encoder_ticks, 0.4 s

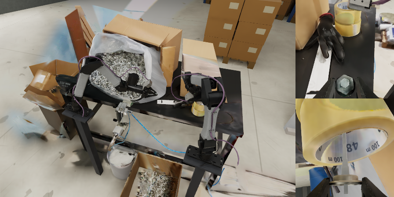R joints 33 105 77 -55 41 -80, 360 -343 142, 44 -49 -75, 88 42 24, 30. L joints -56 117 59 41 14 4, 275 -25 140, 33 -90 -28, -94 -34 1, 20. Camera -636 -385 977, 68 31 -67, 41 -91 0
2425,3245,2927,1424,2509,1142,30,1413,3374,2718,2511,2205,2090,20

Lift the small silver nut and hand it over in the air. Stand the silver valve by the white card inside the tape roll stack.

2425,3248,2923,1429,2509,1138,25,1413,3374,2718,2511,2205,2090,9
